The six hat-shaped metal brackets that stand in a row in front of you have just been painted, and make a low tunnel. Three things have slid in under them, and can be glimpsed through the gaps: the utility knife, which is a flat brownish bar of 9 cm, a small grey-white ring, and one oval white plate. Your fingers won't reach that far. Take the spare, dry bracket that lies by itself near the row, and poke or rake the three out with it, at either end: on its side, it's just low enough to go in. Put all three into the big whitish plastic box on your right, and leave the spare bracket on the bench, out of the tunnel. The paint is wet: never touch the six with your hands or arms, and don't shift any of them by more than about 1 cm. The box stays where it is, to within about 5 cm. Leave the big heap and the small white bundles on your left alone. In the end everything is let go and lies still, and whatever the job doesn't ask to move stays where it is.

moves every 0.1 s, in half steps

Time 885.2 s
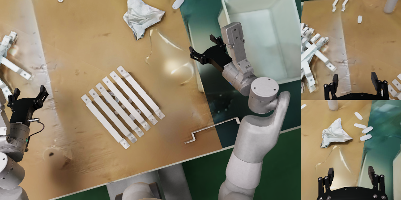C586 R547667307460559570587499550071e572659187 L414668269489559580599499513071e424657143

R517504479497490493460
R534510458495480487460
R554514449494476480460
R555516445492474480479
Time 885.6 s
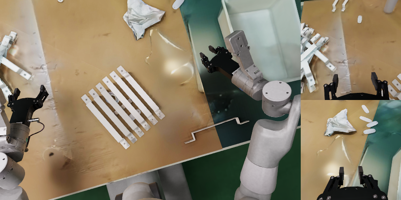C586 R553669299455565562578494562026e582655183 L414668269489559580599499513071e424657143

R544512459493480484490
R544512459495480485500
R548514449494474482500e584440472
R544514457493480484500e582438473
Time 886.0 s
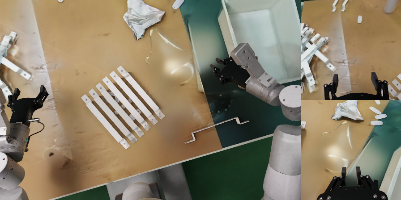C586 R560670290452571552566489575020e596647179 L414668269489559580599499513071e424657143

R549518456492480482500
R549518447492476482500
R544514459495482485500e552440477
R542514458495480485500e554432477
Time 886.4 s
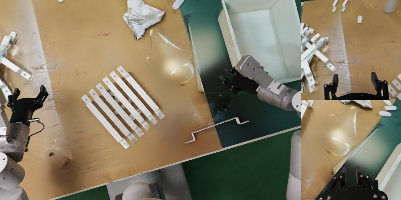C586 R568673281453577543553486584020e606636175 L414668269489559580599499513071e424657143

R551518446492474480500
R543514454491480484500
R543514456493482486500e534440485
R546514449493476484500e536430484
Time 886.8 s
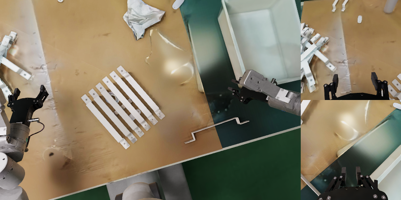C586 R576675272455583532537485592020e613626171 L414668269489559580599499513071e424657143

R545516453491480484500
R541514454491480484500
R546512449494474482500e521444486
R538510457495480487500e523440489
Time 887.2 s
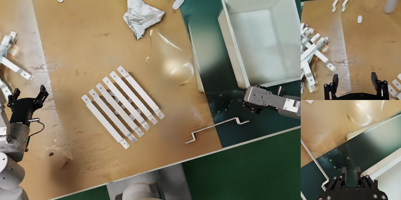C586 R584677263460589522520485597020e617616168 L414668269489559580599499513071e424657143

R543516454491480484500
R549516447492476482500
R538510457495480487500
R539510455494480489500e512446490
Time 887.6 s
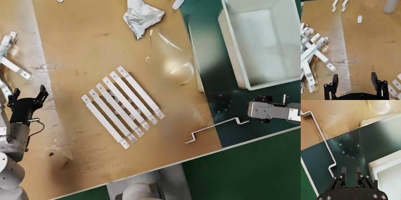C586 R591679255467593513505488599020e619610166 L414668269489559580599499513071e424657143

R546512449493476484500e512434490
R542514450491480484500
R537514453491480486500
R544516448491474484500
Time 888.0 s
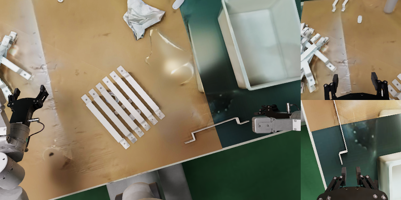C586 R601682245476597503485493599020e621601165 L414668269489559580599499513071e424657143

R535512461495482487500
R520534476494482489500
R512552484495478487500e510486527
R505542489494484490500
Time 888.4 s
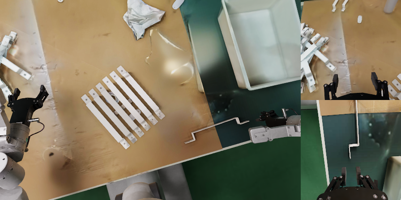C586 R605689240485599497472498596020e621599166 L414668269489559580599499513071e424657143

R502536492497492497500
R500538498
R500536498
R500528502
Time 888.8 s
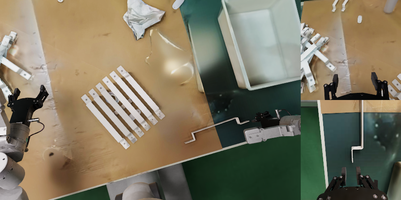C586 R605696239486599496469499595020e622598169 L414668269489559580599499513071e424657143

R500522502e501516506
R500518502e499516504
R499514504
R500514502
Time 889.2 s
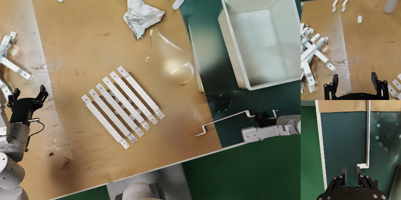C586 R605699239486599496469500595020e622600170 L414668269489559580599499513071e424657143

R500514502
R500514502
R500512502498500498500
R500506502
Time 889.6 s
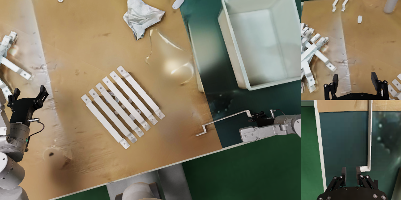C586 R605702239487599495469500595020e623600171 L414668269489559580599499513071e424657143

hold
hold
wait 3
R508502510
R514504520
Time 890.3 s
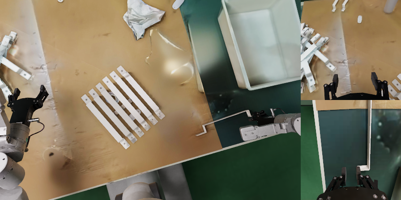C586 R606702240487599495470501595020e623600173 L414668269489559580599499513071e424657143

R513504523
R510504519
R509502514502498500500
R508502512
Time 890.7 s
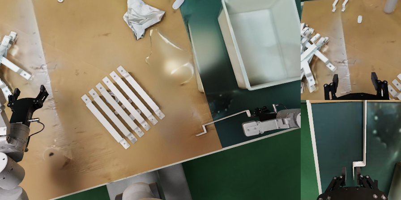C586 R609703244487599496469500595020e623600176 L414668269489559580599499513071e424657143

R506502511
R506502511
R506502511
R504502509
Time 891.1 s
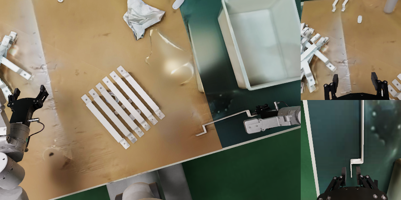C586 R610703246487599496469500595020e624600178 L414668269489559580599499513071e424657143

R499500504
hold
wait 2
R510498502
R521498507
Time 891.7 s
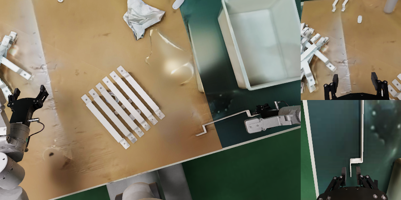C586 R611703246487599496469500595020e624600179 L414668269489559580599499513071e424657143

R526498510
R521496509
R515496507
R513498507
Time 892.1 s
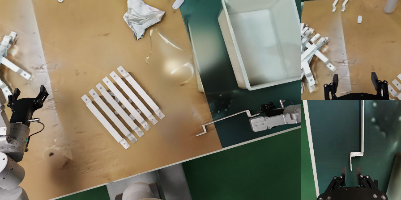C586 R615703247487599496469500595020e624600180 L414668269489559580599499513071e424657143

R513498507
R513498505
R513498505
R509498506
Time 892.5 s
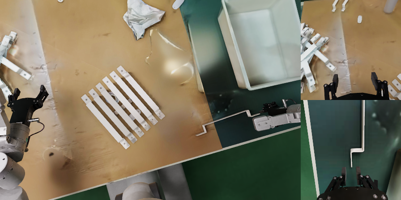C586 R617703248487599496469500595020e624600180 L414668269489559580599499513071e424657143

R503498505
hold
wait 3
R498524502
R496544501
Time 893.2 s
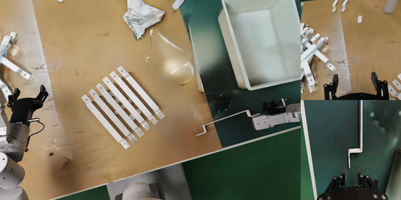C586 R617706249486599497469499595020e624600182 L414668269489559580599499513071e424657143

R499548496
R500538500
R500530498
R500524498
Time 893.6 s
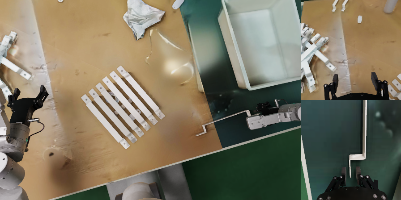C586 R617713248487599496469499595020e624599187 L414668269489559580599499513071e424657143

R500516498
R500506500498500500480
R502502500500502500480
R502500498500500500489
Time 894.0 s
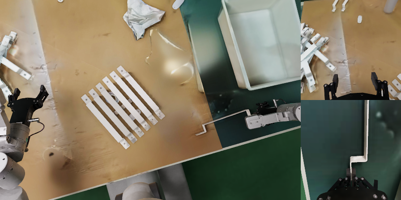C586 R616715249486599496469500595002e624599188 L414668269489559580599499513071e424657143

hold
hold
hold
R502486498
R500470498
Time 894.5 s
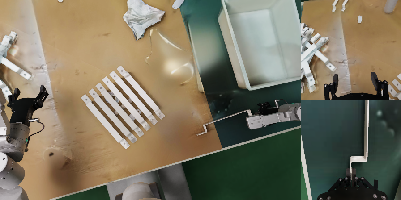C586 R617714248487599496469500595002e624599188 L414668269489559580599499513071e424657143

R498478500
R498494498
hold
hold
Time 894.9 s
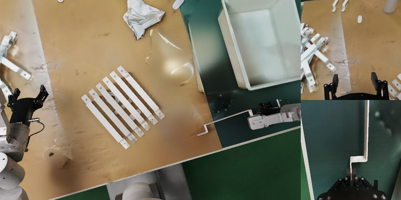C586 R617711248487599496469500595002e624600185 L414668269489559580599499513071e424657143

hold
R469496493499508506499
R440492485498514510499
R452494485498510508499
R452494485500510508499
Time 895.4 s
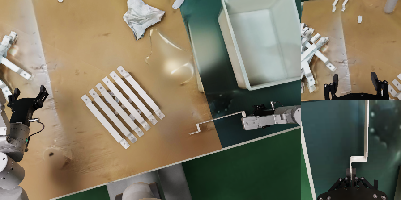C586 R608710246481598496476499597002e624601182 L414668269489559580599499513071e424657143

R440494483500514510499
R431492479497514512499
R431492480498514510499
R427492486500514510499
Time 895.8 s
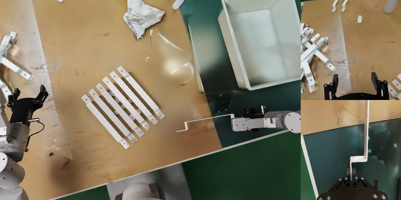C586 R596708243475597497485499599002e623602177 L414668269489559580599499513071e424657143

R427492486499514512499
R428492500497508512499
R429492517498502510499
R430490528500498508499
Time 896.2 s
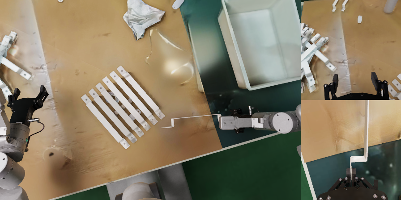C586 R580707243467594497491500600002e623603179 L414668269489559580599499513071e424657143

R439492542501490506499
R449494556501484504499
R459492567502484502499
R466492570502480500499
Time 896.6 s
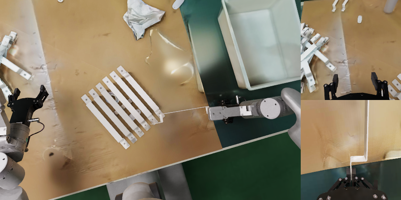C586 R569706251462592493483501599002e624602194 L414668269489559580599499513071e424657143

R483492568503480497499
R503488562504484493499e487548520
R469486577505488503499
R462486588507482506499
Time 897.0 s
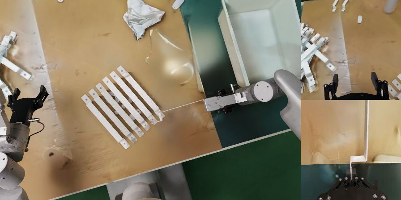C586 R569707258468594487471504596002e621606203 L414668269489559580599499513071e424657143

R460486596507480506499
R467488591505480503499
R466490589505478503499e452542569
R470492588506478501499e455512582
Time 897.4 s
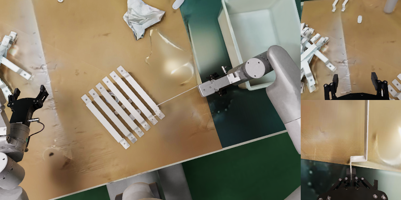C586 R563706275469593482454502589002e611622215 L414668269489559580599499513071e424657143

R478490589506478499499
R480492590507478497499
R480494588507478495499
R481492586507478495499
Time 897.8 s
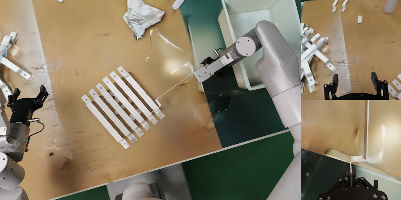C586 R561707290474595480440501580002e601621230 L414668269489559580599499513071e424657143

R485498585510480494499
R487504585512480492499
R484508572510480492499
R485504542505490495499e459482538
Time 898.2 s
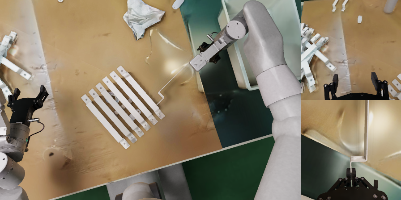C586 R559709304482597483430500571002e589620242 L414668269489559580599499513071e424657143

R490504535505492497499e471476530
R509506541508490492499
R499506541510492492499
R493506531507494495499
